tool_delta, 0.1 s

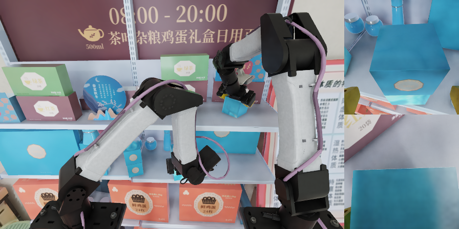R 276 310 698, 45 82 36, 64 -1 -76, 93. L 31 524 569, -19 43 88, 98 2 20, 93. Camera 670, -1 47 88, 100 2 0

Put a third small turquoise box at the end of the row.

R496497503502498500461 L500500500500500500501
